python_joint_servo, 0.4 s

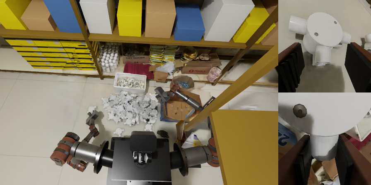R joints -34 62 30 -79 47 65 -80, 591 -167 309, 43 27 -86, 57 65 49, 23. L joints -68 -86 100 -89 55 40 -114, 443 523 93, 72 29 -63, 63 -66 41, 42. Camera -89 23 1607, 47 0 -88, 3 -100 2
right.servo_j([-0.600, 1.085, 0.522, -1.381, 0.822, 1.137, -1.396])
right.gripper.move(0.023)
left.servo_j([-1.187, -1.503, 1.743, -1.551, 0.968, 0.696, -1.984])
left.gripper.move(0.042)

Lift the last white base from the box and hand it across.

right.servo_j([-0.512, 1.222, 0.442, -1.485, 0.776, 1.031, -1.470])
right.gripper.move(0.000)
